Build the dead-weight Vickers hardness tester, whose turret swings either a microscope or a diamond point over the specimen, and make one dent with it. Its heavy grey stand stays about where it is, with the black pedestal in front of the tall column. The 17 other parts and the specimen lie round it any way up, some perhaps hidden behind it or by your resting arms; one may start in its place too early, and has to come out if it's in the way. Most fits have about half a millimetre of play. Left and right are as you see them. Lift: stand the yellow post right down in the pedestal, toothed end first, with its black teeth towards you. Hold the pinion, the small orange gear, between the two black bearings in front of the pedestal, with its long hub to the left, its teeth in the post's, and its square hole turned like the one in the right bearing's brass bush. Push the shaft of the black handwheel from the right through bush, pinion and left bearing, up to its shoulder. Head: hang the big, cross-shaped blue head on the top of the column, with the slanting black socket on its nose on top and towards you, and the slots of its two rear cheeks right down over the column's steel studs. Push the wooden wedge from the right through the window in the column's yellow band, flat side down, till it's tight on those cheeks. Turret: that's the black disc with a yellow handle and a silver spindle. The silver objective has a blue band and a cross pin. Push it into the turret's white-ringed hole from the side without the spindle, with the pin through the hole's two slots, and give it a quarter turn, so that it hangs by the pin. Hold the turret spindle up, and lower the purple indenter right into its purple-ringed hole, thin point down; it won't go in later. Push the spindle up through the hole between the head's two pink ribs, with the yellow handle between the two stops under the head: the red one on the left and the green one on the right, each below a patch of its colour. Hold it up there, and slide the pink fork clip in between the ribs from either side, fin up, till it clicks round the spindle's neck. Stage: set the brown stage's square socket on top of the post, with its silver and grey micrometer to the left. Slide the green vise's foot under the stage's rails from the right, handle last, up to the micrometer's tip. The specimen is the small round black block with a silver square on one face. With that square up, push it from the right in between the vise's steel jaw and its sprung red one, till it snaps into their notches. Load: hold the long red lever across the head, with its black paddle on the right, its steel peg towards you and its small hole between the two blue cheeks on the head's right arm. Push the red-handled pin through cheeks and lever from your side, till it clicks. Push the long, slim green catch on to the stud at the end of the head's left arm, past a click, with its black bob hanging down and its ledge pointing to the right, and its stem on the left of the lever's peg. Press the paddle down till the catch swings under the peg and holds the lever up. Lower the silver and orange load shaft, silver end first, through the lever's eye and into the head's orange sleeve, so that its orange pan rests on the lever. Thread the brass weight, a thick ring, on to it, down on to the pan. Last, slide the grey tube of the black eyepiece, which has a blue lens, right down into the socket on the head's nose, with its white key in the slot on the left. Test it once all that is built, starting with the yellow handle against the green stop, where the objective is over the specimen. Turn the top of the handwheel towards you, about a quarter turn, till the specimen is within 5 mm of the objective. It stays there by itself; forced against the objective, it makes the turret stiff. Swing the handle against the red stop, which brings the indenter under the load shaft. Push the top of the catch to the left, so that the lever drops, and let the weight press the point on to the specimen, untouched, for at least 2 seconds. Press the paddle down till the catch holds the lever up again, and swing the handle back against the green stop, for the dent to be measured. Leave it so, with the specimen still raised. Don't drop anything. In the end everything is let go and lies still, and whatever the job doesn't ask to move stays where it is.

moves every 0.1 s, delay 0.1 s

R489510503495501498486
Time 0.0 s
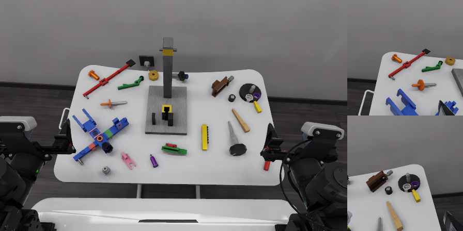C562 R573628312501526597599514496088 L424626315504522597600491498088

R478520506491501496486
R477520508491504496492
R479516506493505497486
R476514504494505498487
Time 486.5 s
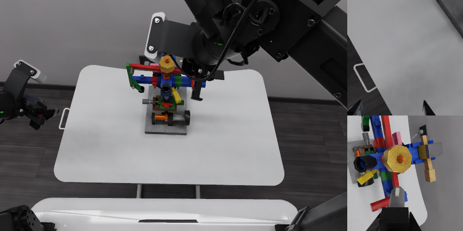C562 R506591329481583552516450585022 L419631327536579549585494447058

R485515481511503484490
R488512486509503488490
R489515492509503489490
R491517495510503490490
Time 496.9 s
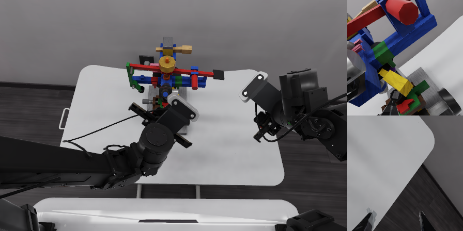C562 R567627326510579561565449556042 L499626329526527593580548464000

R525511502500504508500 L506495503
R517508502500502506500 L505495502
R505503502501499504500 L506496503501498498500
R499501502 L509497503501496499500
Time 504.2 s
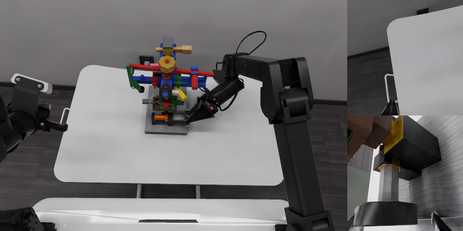C562 R513665335422542453503577564064 L418631328504561579596519480000

R497493499
R497493499
R497493499
R498494499499500501460
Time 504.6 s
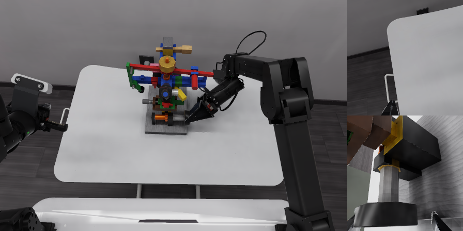C562 R513664335422542453503577563064 L418631328504561579596519480000

R499495499499500501460
R500499501501500501460
R500499501501500501460
R500499501501500501460
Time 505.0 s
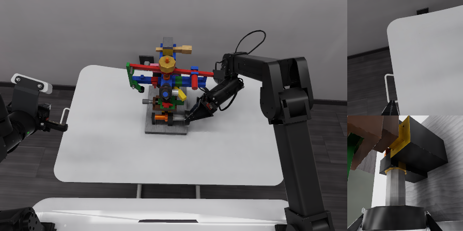C562 R512663335422541452503578562051 L418631328504561579596519480000

R500500501508500501490
R500500501515500500490
R500500502519500500490
R500501503520500500490
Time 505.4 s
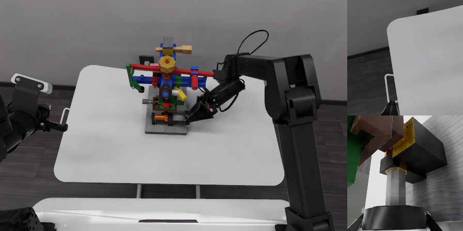C562 R512663335422547459503569573051 L418631328504561579596519480000

R500501502519500500490
R500500502520500499490
R500500502520499499490
R500500502519500499490
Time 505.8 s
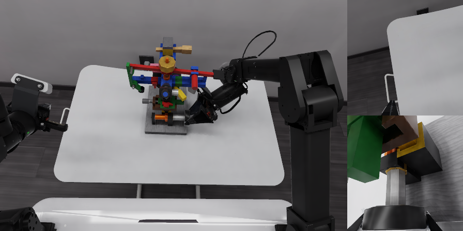C562 R512663335422555470503552586051 L418631328504561579596519480000

R500500502519500500490
R500500502519500500490
R500500502519500500490
R500500502519500500490
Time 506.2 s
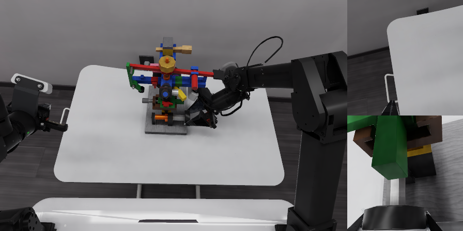C562 R512663335422561486503527596051 L418631328504561579596519480000

R500499502519500499490
R500499501519500499490
R500500501519500500490
R500500501519500500490
